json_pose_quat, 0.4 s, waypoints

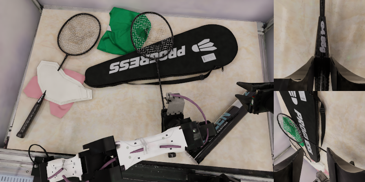R 343 -338 189, 62 16 -77, -75 -17 -64, 40. L 222 -108 40, 50 21 -84, 24 -97 -9, 26. Camera 149 3 776, 25 3 -97, 10 -99 -1
{"right": {"position": [0.343, -0.338, 0.189], "rotation": [0.270, -0.738, 0.584, -0.206], "gripper": 0.040}, "left": {"position": [0.222, -0.108, 0.040], "rotation": [0.078, -0.954, -0.104, -0.269], "gripper": 0.026}}

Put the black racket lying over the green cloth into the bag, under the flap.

{"right": {"position": [0.374, -0.295, 0.160], "rotation": [0.328, -0.694, 0.580, -0.271]}, "left": {"position": [0.218, -0.081, 0.081], "rotation": [0.045, -0.958, -0.053, -0.277], "gripper": 0.000}}
